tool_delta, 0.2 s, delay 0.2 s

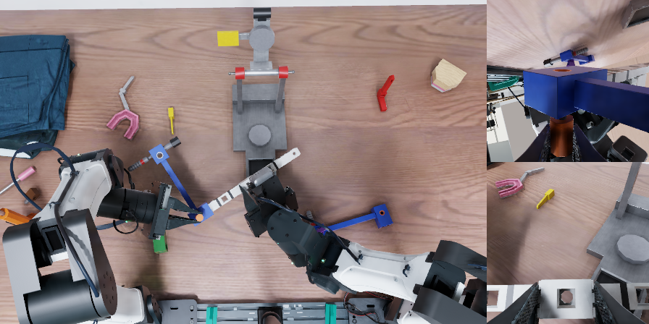R 12 790 230, -51 38 77, 83 -1 56, 34. L -94 779 164, 89 46 -7, 21 -26 94, 13. Camera 891, 0 94 33, 100 0 0

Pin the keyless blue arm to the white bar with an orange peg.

R504506500497501502466 L508514502505501504494
